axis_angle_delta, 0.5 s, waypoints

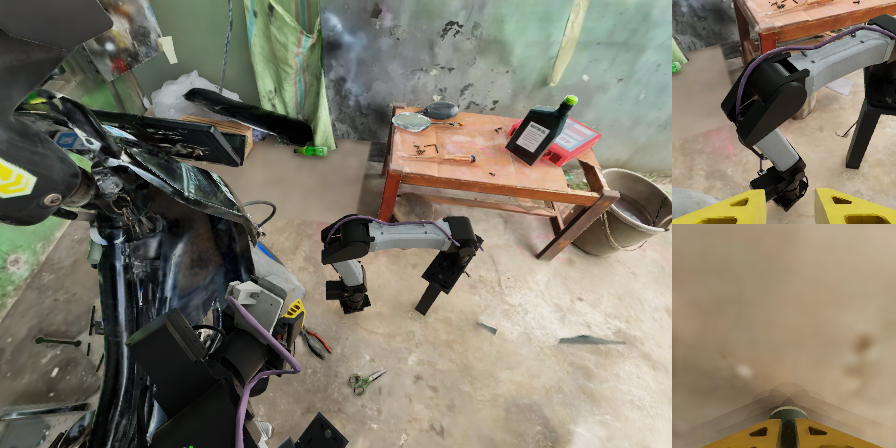R 195 -132 19, 0 1 -100, -57 -82 -1, 5. L 143 138 691, 17 -91 -38, -98 -18 0, 18. Camera -28 231 1151, 38 -45 -81, -76 -64 0

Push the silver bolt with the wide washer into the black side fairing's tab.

right position: 0.2 0.2 1.4; rotation: -0.67 0.74 -0.01 0.1; gripper: 0.0
left rotation: -0.59 0.80 -0.08 0.1; gripper: 1.8
